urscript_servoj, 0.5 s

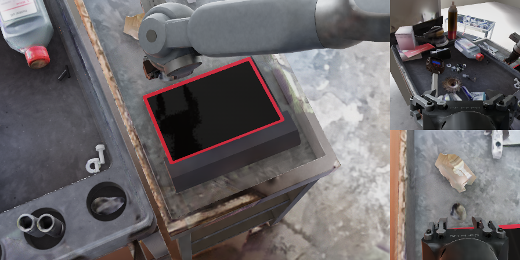R joints -163 -82 87 73 150 -20 47, 549 -7 -139, 26 1 -97, 16 -99 4, 50. L joints 143 -53 -112 -121 -53 35 52, 291 455 174, 73 -33 -59, -38 -92 5, 102. Camera 79 25 865, 31 -6 -95, -18 -98 0
servoj([-2.8442, -1.4283, 1.5135, 1.2729, 2.6094, -0.3405, 0.8248]) # right
rq_move(129) # right
servoj([2.5007, -0.9316, -1.9566, -2.1194, -0.9286, 0.6044, 0.9147]) # left
rq_move(0) # left

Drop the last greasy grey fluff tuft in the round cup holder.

servoj([-2.8533, -1.4290, 1.5136, 1.2590, 2.6094, -0.3351, 0.8191]) # right
rq_move(128) # right
